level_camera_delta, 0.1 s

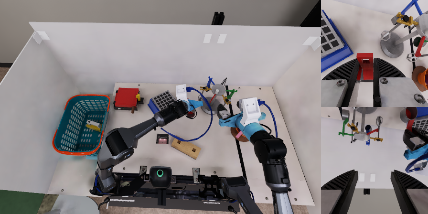R 283 588 347, -11 47 87, -99 5 -15, 63. L 139 748 452, 31 77 56, 94 -34 -6, 20. Camera 1077, -1 86 50, 100 1 0

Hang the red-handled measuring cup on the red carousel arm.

R537509450479519502501 L539510506518522512480
